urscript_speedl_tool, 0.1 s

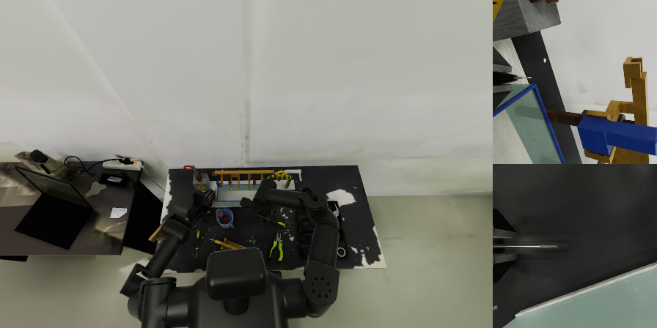R 106 1283 332, 13 99 -5, 38 0 93, 17. L -192 1198 450, 38 45 81, 91 0 -43, 13. Camera 1300, 0 89 47, 100 0 0

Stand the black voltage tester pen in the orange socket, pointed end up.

speedl(in_tool([0.000, 0.000, 0.000, 0.00, 0.00, 0.00]), a=5) # right
rq_move(255) # right
speedl(in_tool([0.002, 0.011, -0.024, -0.01, -0.05, -0.01]), a=5) # left
rq_move(194) # left
